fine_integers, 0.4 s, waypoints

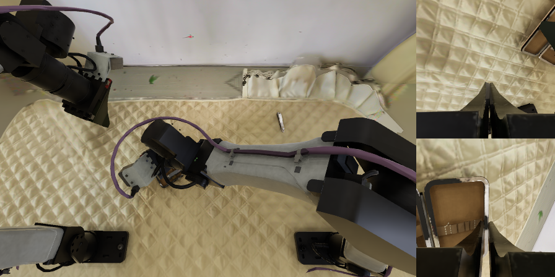R 260 151 39, 29 70 -65, 60 39 70, 5. L 285 261 141, 17 -19 -97, -42 -90 11, 0. Camera 57 -3 547, 41 2 -91, 0 -100 -2
25956,15084,3886,-11149,-26152,-13150,525,28500,26088,14136,29052,-6188,3187,0

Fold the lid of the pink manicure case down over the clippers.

23962,13563,8122,-8892,-25335,-20909,0,29355,14020,8372,24431,-12598,-2558,0
